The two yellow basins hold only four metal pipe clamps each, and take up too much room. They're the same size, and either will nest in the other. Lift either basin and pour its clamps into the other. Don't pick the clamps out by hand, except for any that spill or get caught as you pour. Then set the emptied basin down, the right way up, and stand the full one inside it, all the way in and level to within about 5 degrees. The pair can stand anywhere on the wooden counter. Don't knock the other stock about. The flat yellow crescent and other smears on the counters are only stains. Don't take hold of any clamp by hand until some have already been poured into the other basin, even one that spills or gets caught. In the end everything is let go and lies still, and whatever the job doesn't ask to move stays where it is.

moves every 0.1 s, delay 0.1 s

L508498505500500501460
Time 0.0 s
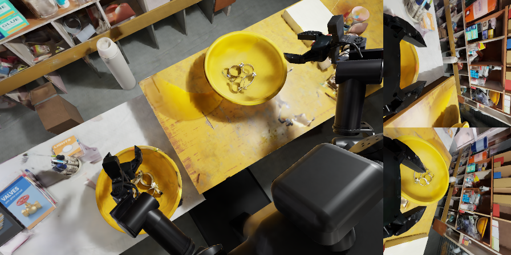C575 R596698393435557550560499580103e636688283 L427733293477558578596501527103e508695190

L515496509501499502460
L531492518501499503460
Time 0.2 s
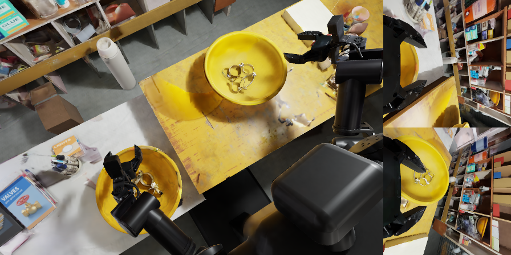C575 R596698393435557550560499580103e636688283 L428732294476558578596503527091e509695190

L540490522501499505467e515499488
L554486529502500506483e515498484
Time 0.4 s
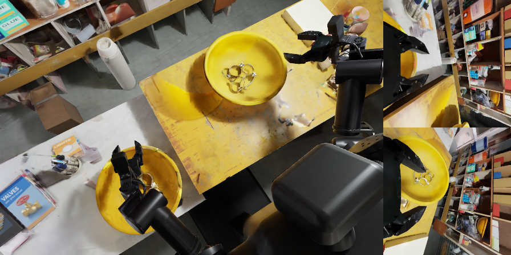C575 R596698393435557550560499580103e636688283 L434730298473556578595506529063e513696190

L560488528500502508491
L567486531500504508500
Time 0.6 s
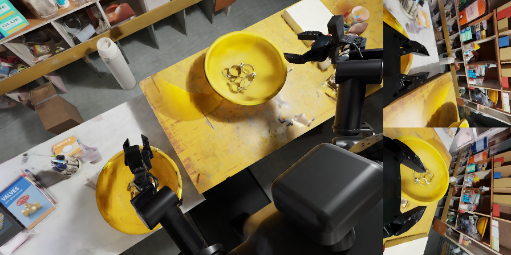C575 R596698393435557550560499580103e636688283 L443727303469554578595511530053e516695187

L567485531500504508500
L567484530499506509500e495500497
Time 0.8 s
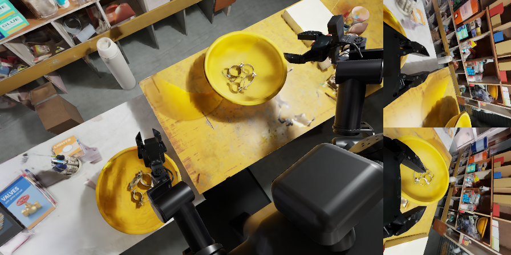C575 R596698393435557550560499580103e636688283 L456724309467552578594518528051e519695187

L568484530498509509500e483501500
L566483528497513511500
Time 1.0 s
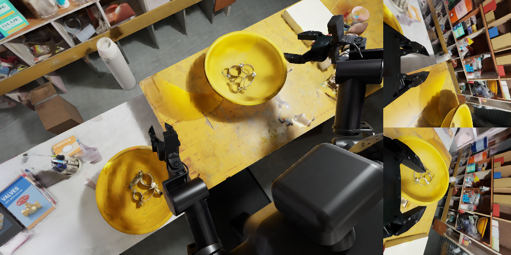C575 R596698393435557550560499580103e636688283 L469722315466552579594524524051e520695187

L567482529497514512500
L567483527497517512500e469502521
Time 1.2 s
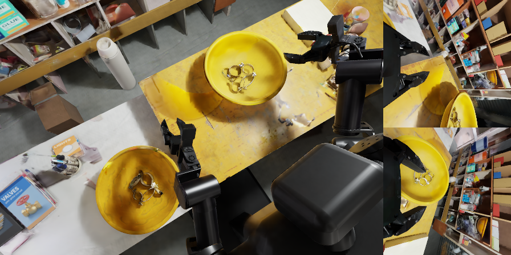C575 R596698393435557550560499580103e636688283 L481719320469551580593532515051e516695189

L567483526497521512500e461501527
L557484522497523514500
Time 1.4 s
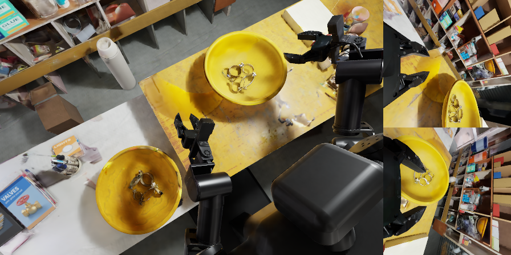C575 R596698393435557550560499580103e636688283 L495717325475552582592539503051e510696193

L554486520497523513500
L547491516497523512500
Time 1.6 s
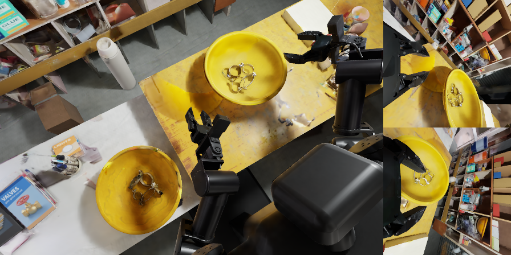C575 R596698393435557550560499580103e636688283 L507715329484552584587547487051e503695198

L543492515498524512500
L535494512498524512500
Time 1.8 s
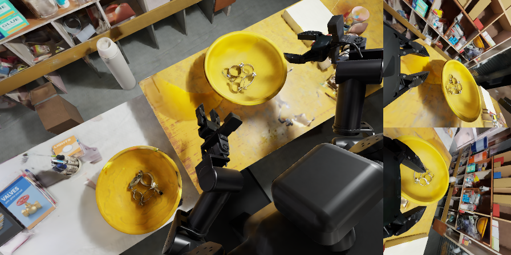C575 R596698393435557550560499580103e636688283 L520714332497554584578554468051e494693205

L533495511499524511500
L529497510499524511500
